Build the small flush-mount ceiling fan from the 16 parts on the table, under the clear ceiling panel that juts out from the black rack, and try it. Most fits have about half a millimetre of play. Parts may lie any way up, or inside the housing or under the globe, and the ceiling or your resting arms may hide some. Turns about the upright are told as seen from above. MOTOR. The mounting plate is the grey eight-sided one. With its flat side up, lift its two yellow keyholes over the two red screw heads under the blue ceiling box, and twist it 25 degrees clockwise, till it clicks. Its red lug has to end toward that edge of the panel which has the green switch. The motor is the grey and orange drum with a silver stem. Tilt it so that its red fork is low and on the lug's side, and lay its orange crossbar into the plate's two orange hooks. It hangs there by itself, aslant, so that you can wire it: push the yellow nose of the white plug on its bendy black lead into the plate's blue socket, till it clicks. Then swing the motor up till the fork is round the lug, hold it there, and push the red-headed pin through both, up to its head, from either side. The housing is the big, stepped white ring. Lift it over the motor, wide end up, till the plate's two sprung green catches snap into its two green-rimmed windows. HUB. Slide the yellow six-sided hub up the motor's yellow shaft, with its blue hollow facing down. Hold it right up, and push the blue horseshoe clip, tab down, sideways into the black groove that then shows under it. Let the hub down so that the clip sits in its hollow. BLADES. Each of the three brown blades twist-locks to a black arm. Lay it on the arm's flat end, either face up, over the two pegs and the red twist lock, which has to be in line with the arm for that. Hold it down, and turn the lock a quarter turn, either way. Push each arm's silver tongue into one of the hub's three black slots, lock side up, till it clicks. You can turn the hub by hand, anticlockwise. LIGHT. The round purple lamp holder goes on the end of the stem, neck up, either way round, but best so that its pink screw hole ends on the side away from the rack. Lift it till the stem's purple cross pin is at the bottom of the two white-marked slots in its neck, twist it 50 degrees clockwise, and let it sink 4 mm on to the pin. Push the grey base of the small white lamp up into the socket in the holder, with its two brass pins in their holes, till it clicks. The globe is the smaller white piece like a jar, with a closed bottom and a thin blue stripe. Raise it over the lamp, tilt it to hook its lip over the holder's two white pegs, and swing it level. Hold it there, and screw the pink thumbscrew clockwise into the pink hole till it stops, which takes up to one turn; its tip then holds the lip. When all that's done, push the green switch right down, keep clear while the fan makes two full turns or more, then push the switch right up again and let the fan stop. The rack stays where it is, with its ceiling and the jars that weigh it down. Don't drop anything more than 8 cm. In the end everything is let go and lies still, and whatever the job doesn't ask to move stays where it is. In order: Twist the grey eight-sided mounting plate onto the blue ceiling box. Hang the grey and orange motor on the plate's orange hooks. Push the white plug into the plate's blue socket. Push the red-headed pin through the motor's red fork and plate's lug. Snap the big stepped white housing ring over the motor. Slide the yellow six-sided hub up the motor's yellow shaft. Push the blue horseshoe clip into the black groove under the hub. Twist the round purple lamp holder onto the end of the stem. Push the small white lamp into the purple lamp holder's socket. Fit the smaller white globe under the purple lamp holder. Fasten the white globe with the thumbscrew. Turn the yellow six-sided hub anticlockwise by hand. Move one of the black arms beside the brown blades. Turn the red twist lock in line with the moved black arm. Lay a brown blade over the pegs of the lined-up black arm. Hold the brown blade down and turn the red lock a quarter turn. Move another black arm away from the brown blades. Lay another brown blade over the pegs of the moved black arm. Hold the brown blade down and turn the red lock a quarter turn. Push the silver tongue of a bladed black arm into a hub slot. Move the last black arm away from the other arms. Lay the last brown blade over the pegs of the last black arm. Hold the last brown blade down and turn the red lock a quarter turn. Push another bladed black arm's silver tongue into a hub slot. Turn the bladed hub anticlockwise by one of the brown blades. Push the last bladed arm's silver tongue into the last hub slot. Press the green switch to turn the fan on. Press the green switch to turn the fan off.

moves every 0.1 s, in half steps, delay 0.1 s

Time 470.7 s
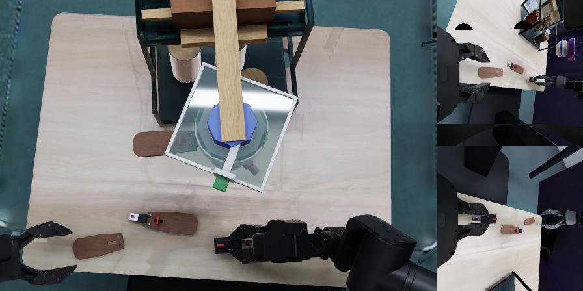C579 R511789254436576495493500600020e620704213 L428787252570570514519500402064e385673218

R576506537502488500490
R551502528502492500490
R551504526500492500490
R555500526500488502490
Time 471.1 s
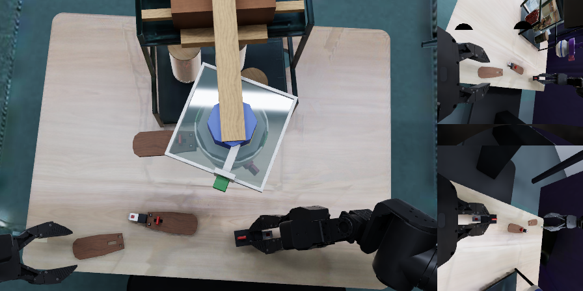C579 R522789258435576491485500599020e625699215 L428787252570570514519500402064e385673218

R576504539502488498490
R549502526500492498490
R545504524500494500490
R543502520500490502490
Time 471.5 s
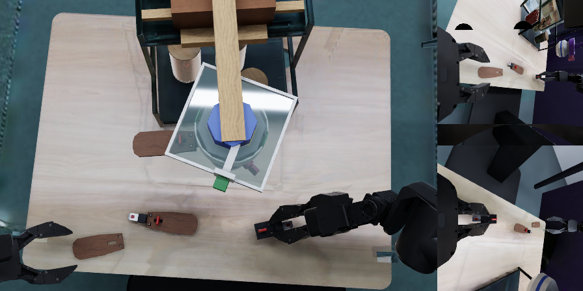C579 R533789263436575486478500598020e628696218 L428787252570570514519500402064e385673218

R551506526500492500490
R537504522500494500490
R529504517
R517510511500498500490
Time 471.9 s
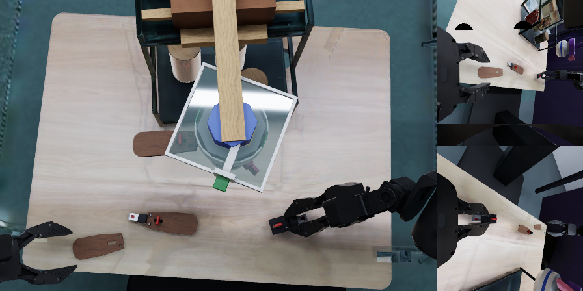C579 R541790266436575482473500596020e628695220 L428787252570570514519500402064e385673218

R506514506
R502516502
R500512500
R500512500
